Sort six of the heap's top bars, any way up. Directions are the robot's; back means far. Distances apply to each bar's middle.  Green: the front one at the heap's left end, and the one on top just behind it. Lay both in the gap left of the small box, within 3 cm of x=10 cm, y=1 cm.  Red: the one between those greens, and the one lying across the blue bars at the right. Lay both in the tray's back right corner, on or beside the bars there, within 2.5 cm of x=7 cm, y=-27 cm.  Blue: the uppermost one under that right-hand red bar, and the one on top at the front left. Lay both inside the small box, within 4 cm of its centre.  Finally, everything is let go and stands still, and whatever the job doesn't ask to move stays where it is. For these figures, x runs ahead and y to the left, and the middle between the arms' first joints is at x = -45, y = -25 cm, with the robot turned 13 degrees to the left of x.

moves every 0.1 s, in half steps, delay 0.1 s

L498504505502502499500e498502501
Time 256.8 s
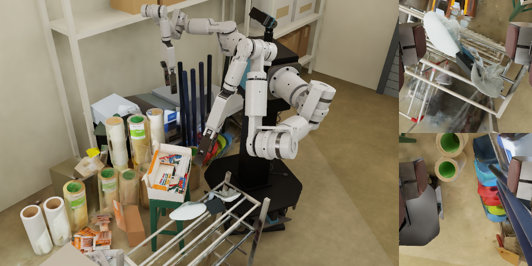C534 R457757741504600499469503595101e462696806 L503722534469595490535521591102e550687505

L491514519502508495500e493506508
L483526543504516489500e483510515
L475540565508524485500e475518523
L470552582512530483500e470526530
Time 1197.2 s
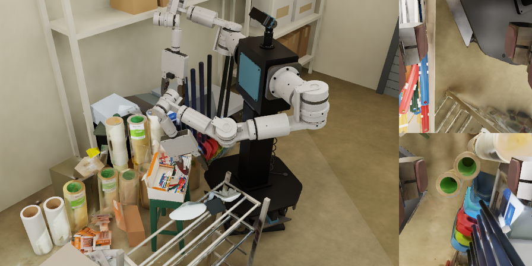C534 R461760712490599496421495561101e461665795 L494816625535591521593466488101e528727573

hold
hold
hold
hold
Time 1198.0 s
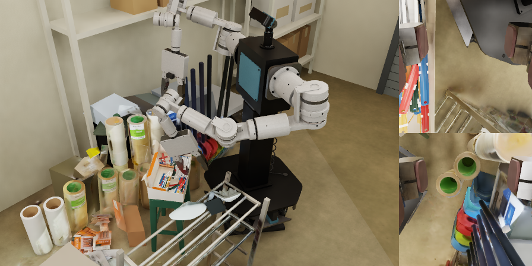C534 R461760712490599496421495561101e461665795 L494816625535591521593466488102e528727573

hold
hold
hold
hold
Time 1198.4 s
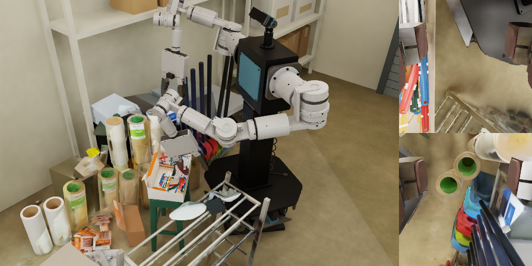C534 R461760712490599496421495561101e461665795 L494816625535591521593466488100e528727573

hold
hold
hold
hold
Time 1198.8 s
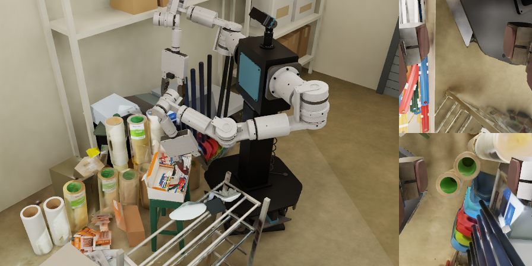C534 R461760712490599496421495561101e461665795 L494816625535591521593466488100e528727573

hold
L500502500
L500504500
L500504500
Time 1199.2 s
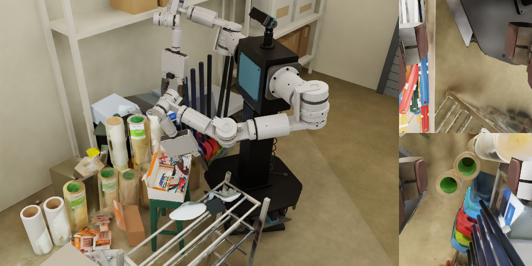C534 R461760712490599496421495561101e461665795 L494817625535591521593466488102e528727573

L500506500
L500504500
L500504500
L500506500
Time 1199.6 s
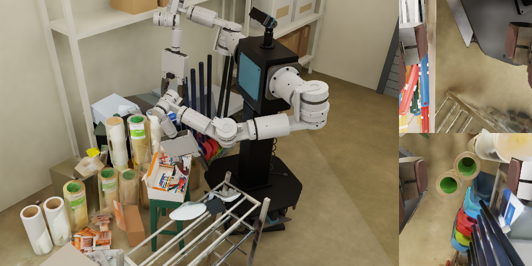C534 R461760712490599496421495561101e461665795 L494817625535591521593466489100e528727573

L500506500
hold
L500504500
L500506500
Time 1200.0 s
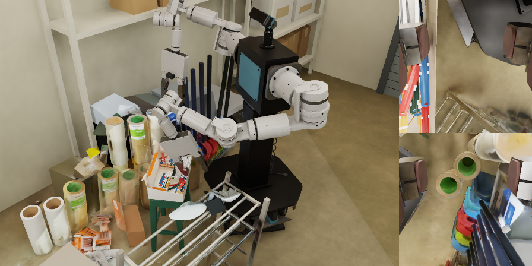C534 R461760712490599496421495561101e461665795 L494818625535591521594466489100e528728573

L502506499
L502504499
L500506500
L500506500
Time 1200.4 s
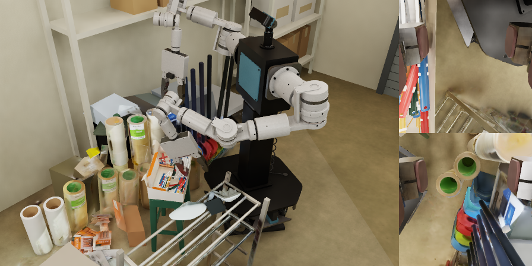C534 R461760712490599496421495561101e461665795 L494819625535591521593466489101e528728573

L500506500
L500506500
L500506500
L500500500
